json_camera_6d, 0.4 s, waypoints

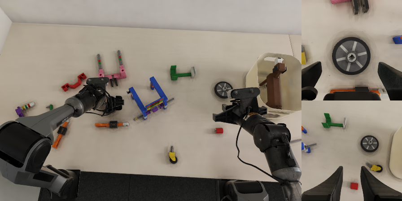R 262 21 723, -10 -28 96, 99 -14 6, 27. L -181 16 875, -2 12 99, 100 -1 2, 94. Camera 878, 0 -37 -93
{"right": {"position": [0.262, 0.021, 0.723], "rotation": [-0.113, -0.952, -0.286, 0.989, -0.136, 0.064], "gripper": 0.027}, "left": {"position": [-0.181, 0.016, 0.875], "rotation": [-0.012, -0.992, 0.122, 1.000, -0.010, 0.018], "gripper": 0.094}}

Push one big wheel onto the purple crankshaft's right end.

{"right": {"position": [0.262, 0.021, 0.723], "rotation": [-0.113, -0.952, -0.286, 0.989, -0.136, 0.064], "gripper": 0.026}, "left": {"position": [-0.180, 0.014, 0.877], "rotation": [-0.027, -0.992, 0.123, 1.000, -0.026, 0.011], "gripper": 0.095}}
